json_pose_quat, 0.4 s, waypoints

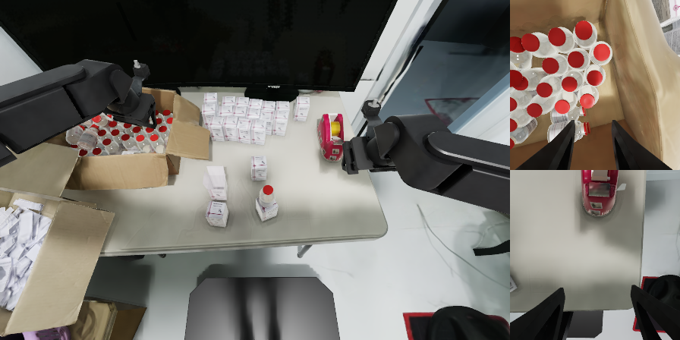R 485 -213 149, 26 1 -97, 7 -100 1, 65. L 621 307 137, 20 -4 -98, -22 -98 -1, 36. Base. Camera 220 25 591, 49 0 -87, -1 -100 0
{"right": {"position": [0.485, -0.213, 0.149], "rotation": [0.002, -0.991, -0.036, -0.129], "gripper": 0.065}, "left": {"position": [0.621, 0.307, 0.137], "rotation": [0.006, 0.988, -0.111, 0.104], "gripper": 0.036}, "base": [0.000, 0.000, 0.000]}

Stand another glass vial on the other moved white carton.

{"right": {"position": [0.485, -0.213, 0.148], "gripper": 0.067}, "left": {"position": [0.628, 0.317, 0.116], "rotation": [0.005, 0.989, -0.103, 0.105]}}
